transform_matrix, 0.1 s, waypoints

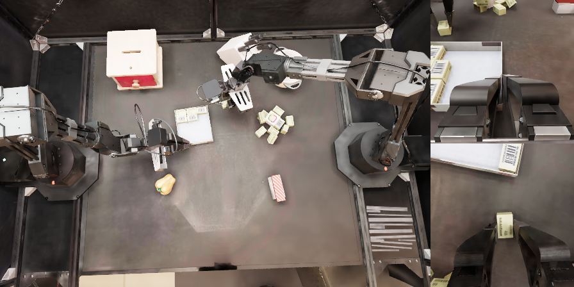R 187 -36 23, -11 30 -95, 94 35 0, 19. L 54 95 28, 10 -90 -42, -99 -11 1, 1. Camera -146 15 917, 22 -1 -98, -4 -100 0
right matrix: -0.329 0.938 -0.108 0.187 0.890 0.347 0.296 -0.036 0.315 0.002 -0.949 0.023; gripper: 0.019
left matrix: 0.057 -0.993 0.099 0.054 -0.421 -0.114 -0.900 0.095 0.905 0.010 -0.425 0.028; gripper: 0.001

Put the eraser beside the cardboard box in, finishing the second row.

right matrix: -0.329 0.939 -0.102 0.176 0.889 0.345 0.303 -0.029 0.319 0.009 -0.948 0.059; gripper: 0.006
left matrix: 0.047 -0.994 0.096 0.054 -0.427 -0.107 -0.898 0.096 0.903 0.001 -0.430 0.027; gripper: 0.000
